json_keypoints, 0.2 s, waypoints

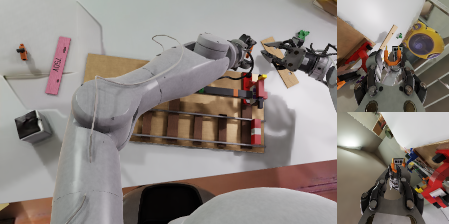R 535 -219 133, 44 87 -22, -71 18 -68, 19. L 526 -167 130, 38 -71 -59, 72 -17 67, 48. Camera 155 195 868, 23 -14 -96, -3 -99 14
{"right": {"points": [482.7, -323.2, 159.5, 549.2, -222.3, 146.3, 521.1, -215.0, 119.5]}, "left": {"points": [480.8, -81.6, 200.6, 550.8, -173.1, 153.0, 502.1, -161.4, 107.3]}}

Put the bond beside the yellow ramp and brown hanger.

{"right": {"points": [479.4, -330.4, 161.0, 546.0, -229.4, 148.0, 517.7, -222.1, 121.0]}, "left": {"points": [480.5, -81.7, 200.6, 534.8, -169.4, 138.1, 517.9, -165.3, 122.2]}}
